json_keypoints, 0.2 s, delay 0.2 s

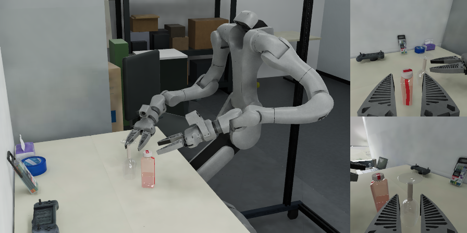R 559 33 135, 60 74 -31, 78 -63 0, 55. L 477 186 185, 87 -31 -37, -34 -94 0, 78. Camera 947 1693 898, -31 -89 -34, -94 33 0
{"right": {"points": [486.8, -55.5, 172.7, 529.6, 56.6, 135.0, 588.0, 9.2, 135.4]}, "left": {"points": [372.4, 224.1, 229.5, 460.8, 140.4, 185.1, 493.7, 232.4, 184.7]}}

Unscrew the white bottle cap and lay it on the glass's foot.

{"right": {"points": [465.6, -123.7, 181.0, 466.6, 0.8, 143.1, 558.5, -40.8, 143.1]}, "left": {"points": [412.3, 212.4, 216.6, 503.6, 136.1, 171.3, 531.2, 216.3, 171.2]}}
